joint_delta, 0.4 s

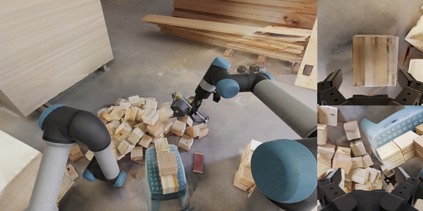R joints -179 -81 92 -99 -69 113, 536 -151 575, -5 36 -93, -92 34 18, 85. L joints -201 -40 133 -185 -86 237, 438 377 109, 6 5 -100, 98 21 7, 85. Camera -71 42 1226, 71 -2 -71, -5 -100 -2

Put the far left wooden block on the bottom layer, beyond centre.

R500500500500500500501 L518492489524485517501
